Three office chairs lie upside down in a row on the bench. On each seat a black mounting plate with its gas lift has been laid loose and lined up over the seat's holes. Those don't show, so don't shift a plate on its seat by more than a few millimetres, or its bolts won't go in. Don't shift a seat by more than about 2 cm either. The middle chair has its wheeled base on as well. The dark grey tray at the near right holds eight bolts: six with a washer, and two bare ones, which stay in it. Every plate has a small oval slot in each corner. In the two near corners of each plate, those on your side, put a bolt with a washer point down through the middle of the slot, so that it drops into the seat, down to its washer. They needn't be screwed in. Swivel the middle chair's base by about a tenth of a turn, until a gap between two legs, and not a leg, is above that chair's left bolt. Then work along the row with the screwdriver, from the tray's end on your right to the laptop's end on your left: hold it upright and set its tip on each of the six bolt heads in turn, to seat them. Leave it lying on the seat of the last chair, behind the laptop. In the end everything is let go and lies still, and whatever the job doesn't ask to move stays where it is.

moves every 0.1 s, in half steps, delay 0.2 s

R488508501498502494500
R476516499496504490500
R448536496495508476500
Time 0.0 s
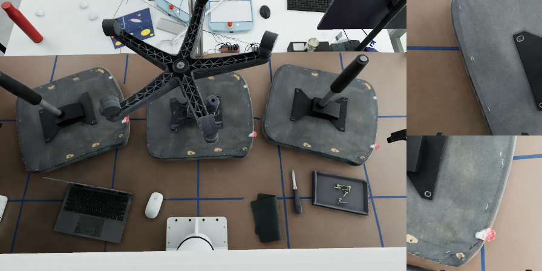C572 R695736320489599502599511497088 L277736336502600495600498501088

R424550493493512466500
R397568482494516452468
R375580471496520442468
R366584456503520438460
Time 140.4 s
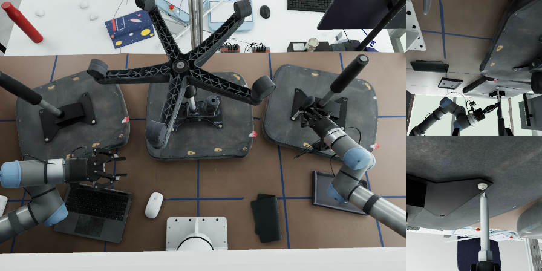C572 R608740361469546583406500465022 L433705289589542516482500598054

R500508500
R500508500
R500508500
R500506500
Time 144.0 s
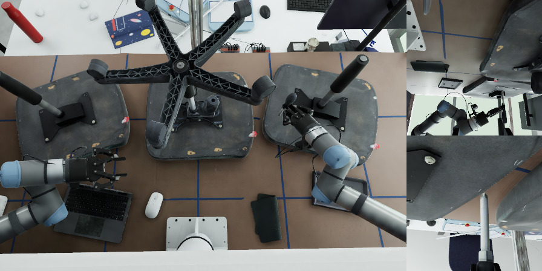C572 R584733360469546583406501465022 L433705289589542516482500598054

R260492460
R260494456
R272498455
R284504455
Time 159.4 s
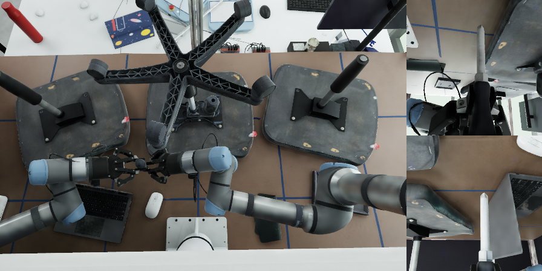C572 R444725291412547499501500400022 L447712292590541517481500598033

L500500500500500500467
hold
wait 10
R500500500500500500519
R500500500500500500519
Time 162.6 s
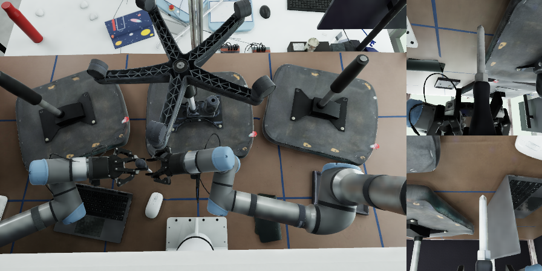C572 R447724291412547499501500400050 L447712293589541518480501598032

R614494503 L435506631485416517490
R600496502 L422506645485406519490
R570496503 L408504646485398521490
R544496502 L398504644487394521490
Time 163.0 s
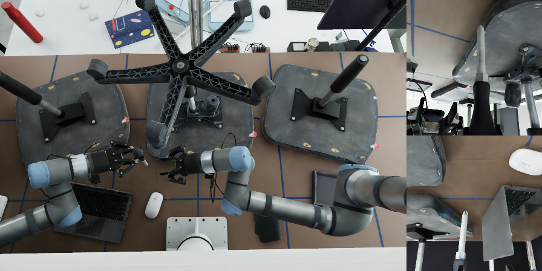C572 R461724291412547499501500400050 L442713305580547537456504590032

R524498503 L388502637489392518490
R512498501 L379500629491390518490
R506498502 L373500617495390516490
R502498502 L368498610499390514490
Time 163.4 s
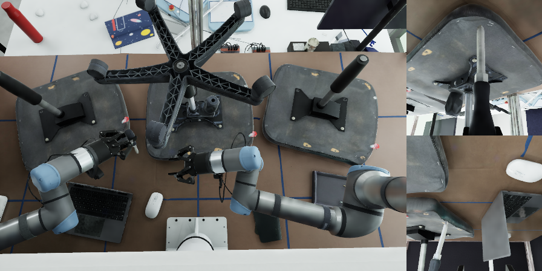C572 R468723291412547499501500400050 L431714323553557563422504562032

L364498598502390512490
L360498592504390512490
L355496584508388510490
L351498578512388509490
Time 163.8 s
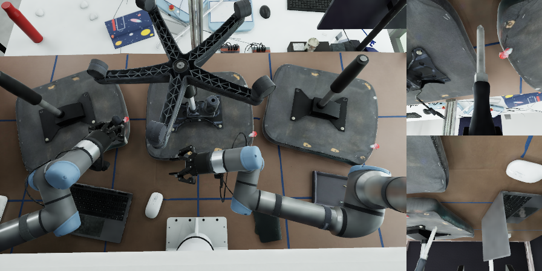C572 R468723291412547499501500400050 L416716336516561578402499521032

L345500573516388509490
L343502567520390509490
L338506559522390511490
L338508553524390511490
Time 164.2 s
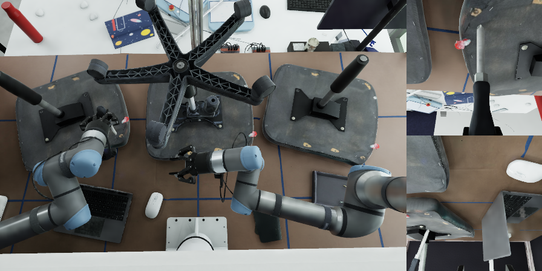C572 R468723291412547499501501400050 L398716346476558578403495474032

L346514546524396511490
L356520540524402511490
L381526529522420509490
L403532522518436507490
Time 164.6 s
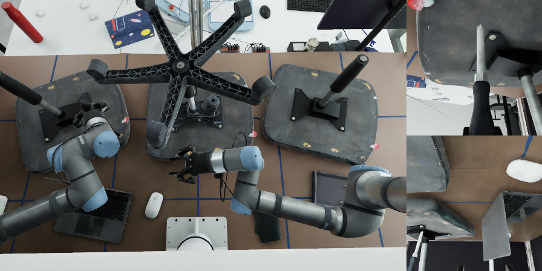C572 R468723291412547499501501400050 L379718353441550564425495434032

L435532515512456505490
L458532510508472504490
L476522505504484502490
L486514503502492502490
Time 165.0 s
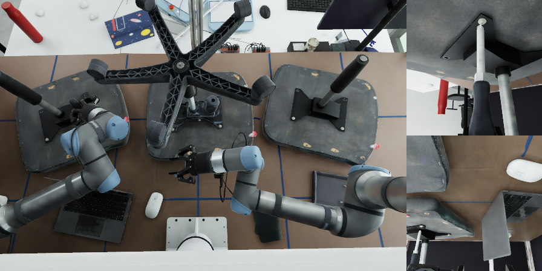C572 R468723291412547499501501400050 L367722356424544548447499415032

L492508502
L494504502
L496500500
hold
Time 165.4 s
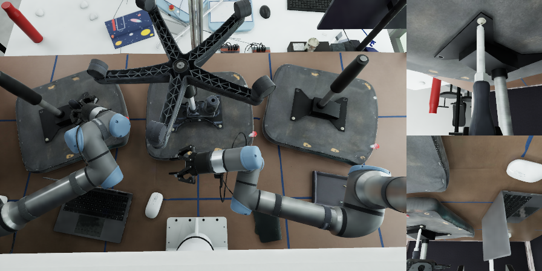C572 R468723291412547499501501400050 L365724356421543544451500413032

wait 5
L498502502
hold
L496504502
L496504502
L496506500
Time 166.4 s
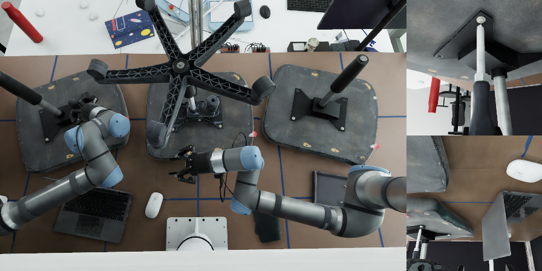C572 R468723291412547499501501400050 L365724356421542544451500413032

L494506500
L494506500
L496506500
L496506500
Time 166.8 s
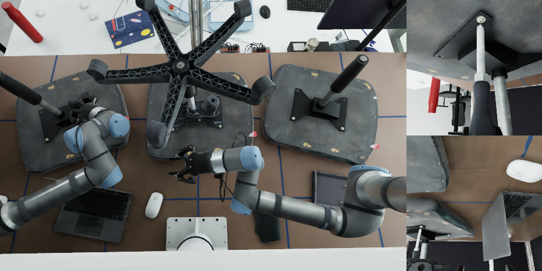C572 R468723291412547499501501400050 L364725357421542544451500413032

L498508502
L498508502
L500510500
L500510500
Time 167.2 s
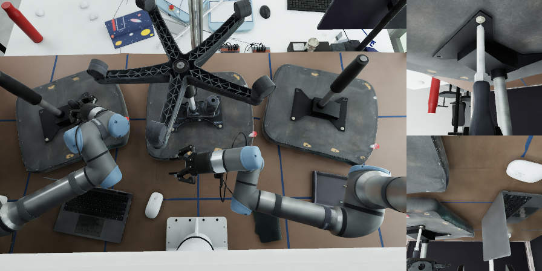C572 R468723291412547499501501400050 L364725357421542544451500413032

L500510500
L500512500
L502512500
L502512500
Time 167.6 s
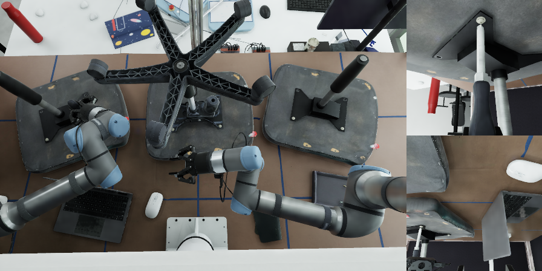C572 R468723291412547499501501400050 L364726357421542544451500413032

L502512498
L502512498
L500500500
hold
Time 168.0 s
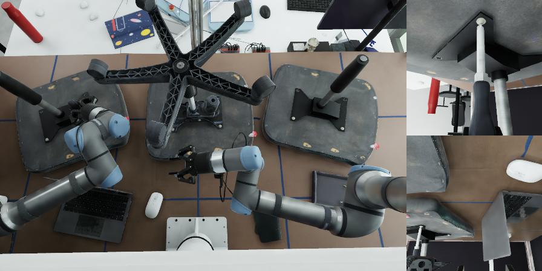C572 R468723291412547499501501400050 L364727357421542544451500413032

L500498500
L500496500
hold
L500498500
L500502500
L502504500
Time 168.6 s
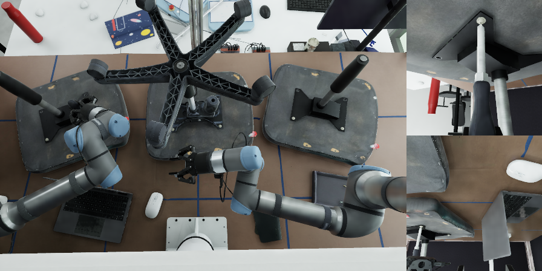C572 R468723291412547499501501400050 L363726357421542544451500413032

L502504500
L502504500
L502504500
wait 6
L500492498
L500484498
L486472491
L471460483500496500490
L435456467500492502490
L402456450500488502490
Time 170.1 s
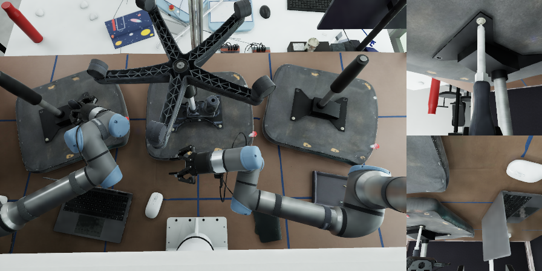C572 R468723291412547499501501400050 L364725357421542544451500413032

L363466430500484502490
L334474415500482502490
L314484408502480502490
L302490404502480502490
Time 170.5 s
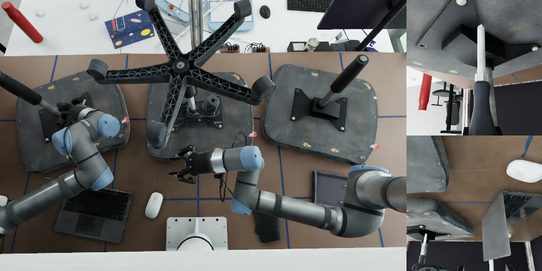C572 R468723291412547499501501400050 L353721351419542541455499411032

L304504414502482502490
L313514424504484502490
L343528442502488502490
L372536457502490502490
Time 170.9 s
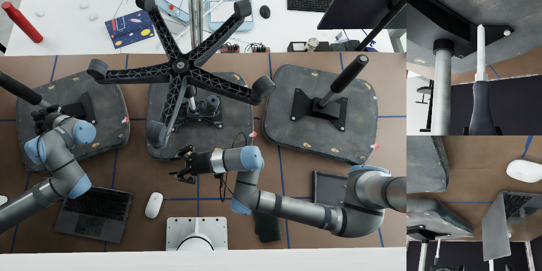C572 R468723291412547499501501400050 L331721341416541534462499408032

L411538472502494500490
L441536482
L466524489
L482514495
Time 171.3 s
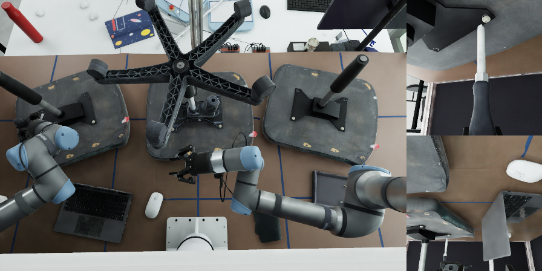C572 R468723291412547499501501400050 L315725335414540531466500406032

L490508496
L494504498
L496502498
hold
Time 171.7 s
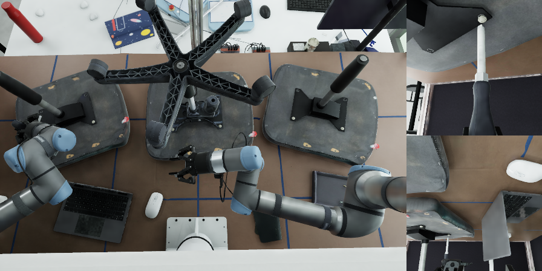C572 R468723291412547499501501400050 L312727334414540531466501406032

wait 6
L500502502
L498504502
L498504502
L498506502
L500506502
L500508502
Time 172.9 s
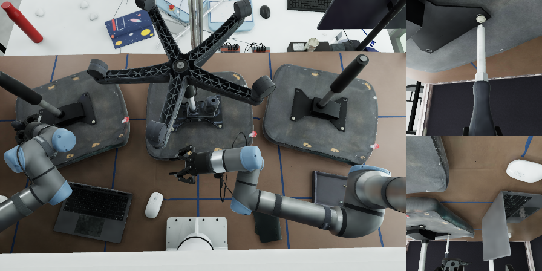C572 R468723291412547499501501400050 L311728334414540531467501406032

L500508502
L502510502
L502510502
L502510500
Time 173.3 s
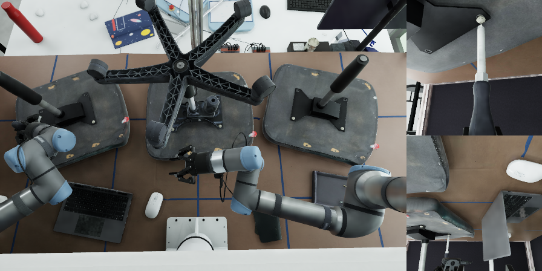C572 R468723291412547499501501400050 L311728334414540531467500406032

L502508500
L502508500
L502508502
L500500500
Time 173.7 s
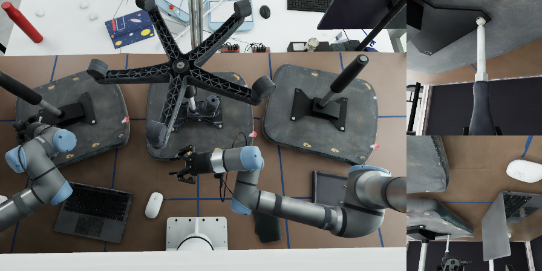C572 R468723291412547499501501400050 L311729334414540531467501406032

hold
L500498500
L500496500
L500494500
L500494500
L500496500
L500500500
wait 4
L502492500
L500484500
L506472498502498494490
L512460498501496486490
L524460493503490468490
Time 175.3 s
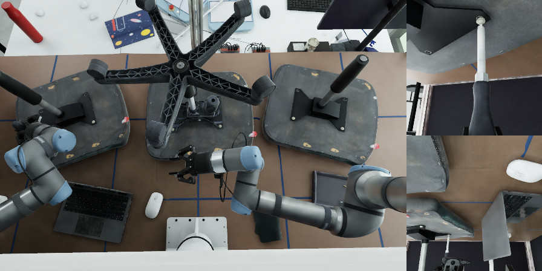C572 R468723291412547499501501400050 L311728334414540531467501406032

L534462491504486452490
L548482488505480432490
L557498486506476416490
L566524487506474406490
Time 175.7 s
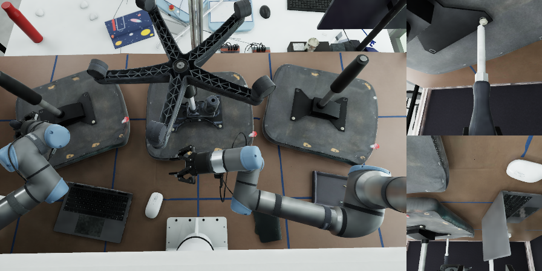C572 R468723291412547499501501400050 L313724333418550528470505405032

L572542489506472400490
L574560493504472396490
L574572495502470396490
L570582495500470394490
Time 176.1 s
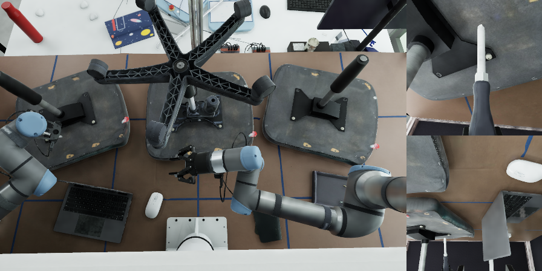C572 R468723291412547499501501400050 L320727331439576522485516402032

L566588495498470394490
L560594494498470394490
L556596490496470396490
L553600486494468400490
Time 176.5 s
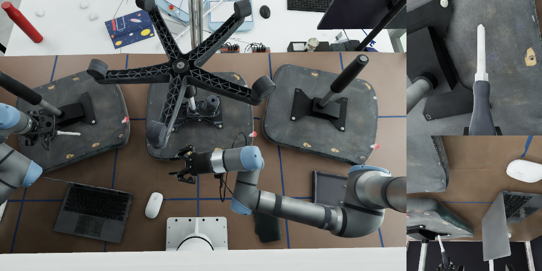C572 R468723291412547499501501400050 L329737331475595517506519402032

L551602480492468404490
L545604478493472420490
L541604478493476434490
L529594481494484454490
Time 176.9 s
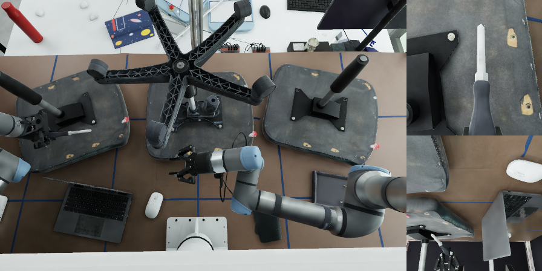C572 R468723291412547499501501400050 L336750331515598515526511404032

L521586485495490470490
L514568491497496484490
L508554496498498492490
L506538498
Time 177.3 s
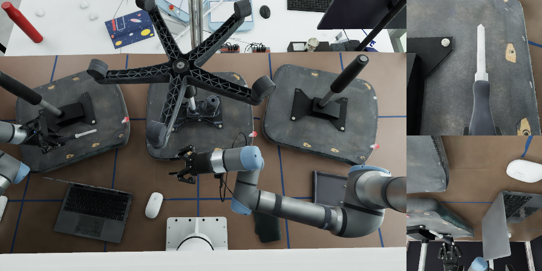C572 R468723291412547499501501400050 L340761328535593515535502406032

L502524500
L502514502
L502508502
L502504502
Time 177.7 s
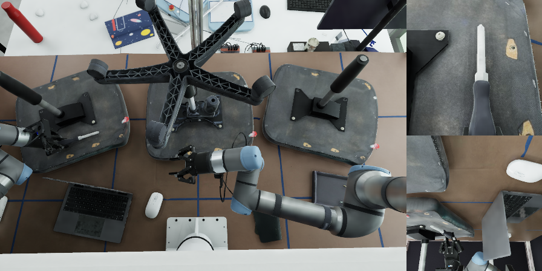C572 R468723291412547499501501400050 L340766328537592514535500406032

hold
hold
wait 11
L500500500500500500514
L500500500500500500507
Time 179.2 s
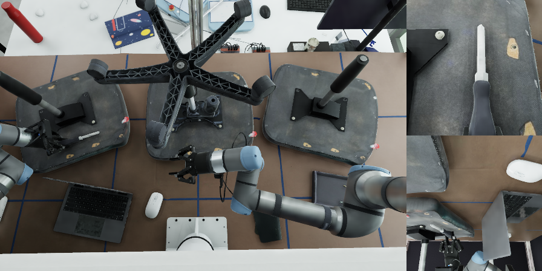C572 R468723291412547499501501400050 L340767328537592514535500406032

L500498500500500500518
L500496500500500500518
L500484500500500500518
L498474500500500500508
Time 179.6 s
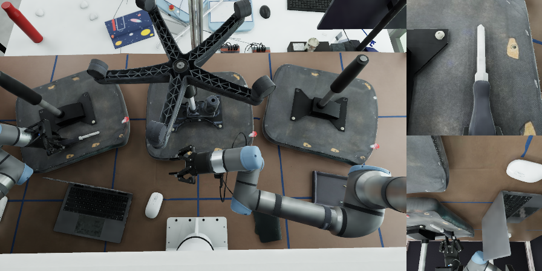C572 R468723291412547499501501400050 L340767328537592514535500406037

L498446500
L498422500
L500402500
L500390498
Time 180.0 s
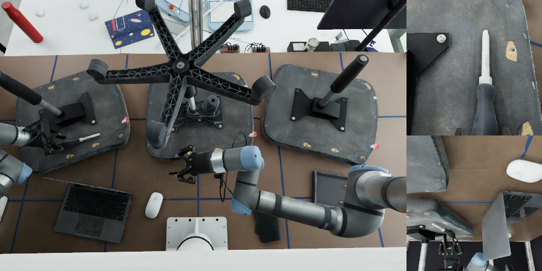C572 R468723291412547499501501400050 L340764328537592514535500406050

L500400498
L500414498
L500440498
L500464500
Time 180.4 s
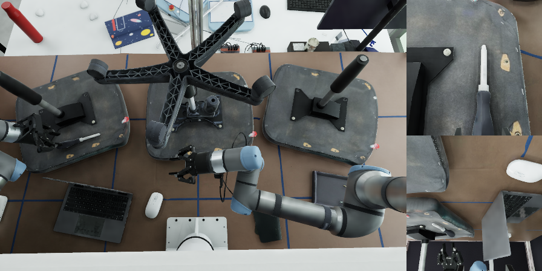C572 R468723291412547499501501400050 L340752328537592514535500406050

L500480500
L500490500
L500496500
hold
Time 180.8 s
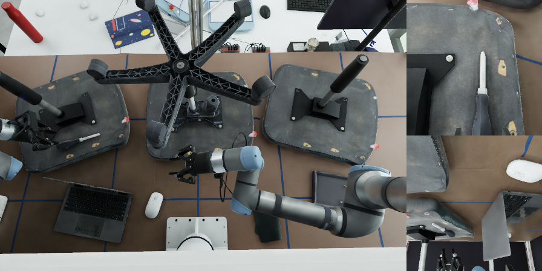C572 R468723291412547499501501400050 L340746328537592514535500406050

hold
hold
hold
hold
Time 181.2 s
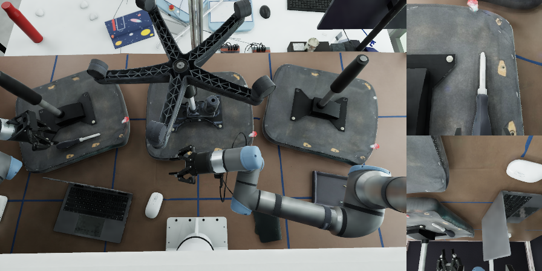C572 R468723291412547499501501400050 L340746328537592514535500406050

hold
hold
hold
hold
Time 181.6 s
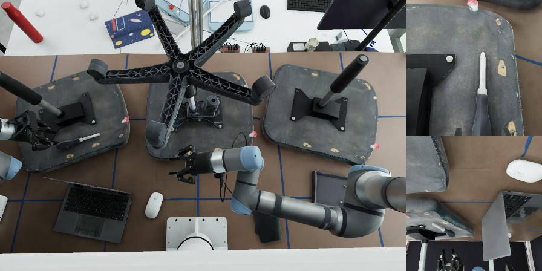C572 R468723291412547499501501400050 L340746328537592514535500406050

hold
hold
hold
hold
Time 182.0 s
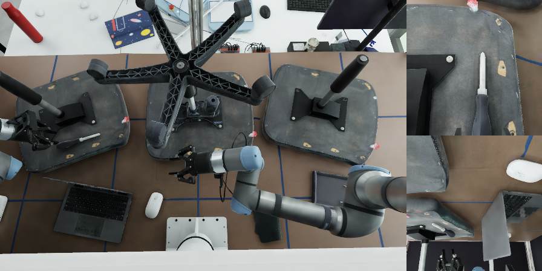C572 R468723291412547499501501400050 L340746328537592514535500406050

hold
hold
hold
hold
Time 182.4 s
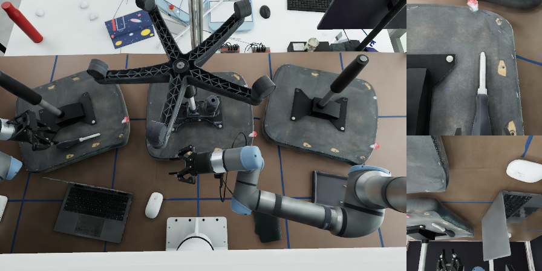C572 R468723291412547499501501400050 L340746328537592514535500406050

done
